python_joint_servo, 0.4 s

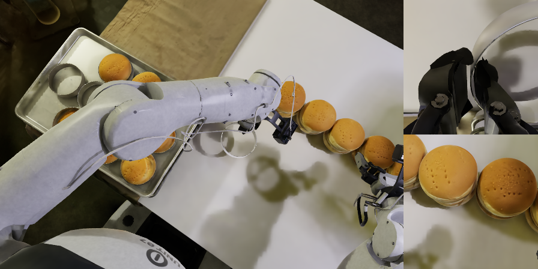R joints -67 -69 101 -96 -63 -22 62, 563 -348 173, 79 20 -58, 26 -97 2, 120. L joints -7 -105 57 -38 -14 -42 -37, 493 -12 49, 0 -8 -100, -100 1 0, 2. Camera 238 -7 904, 18 11 -98, 54 -84 0
right.servo_j([-1.163, -1.202, 1.764, -1.676, -1.104, -0.384, 1.081])
right.gripper.move(0.120)
left.servo_j([-0.126, -1.829, 0.990, -0.667, -0.241, -0.735, -0.653])
left.gripper.move(0.002)

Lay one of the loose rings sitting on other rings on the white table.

left.servo_j([0.218, -1.960, 0.939, -0.153, -0.089, -0.896, -0.684])
left.gripper.move(0.000)
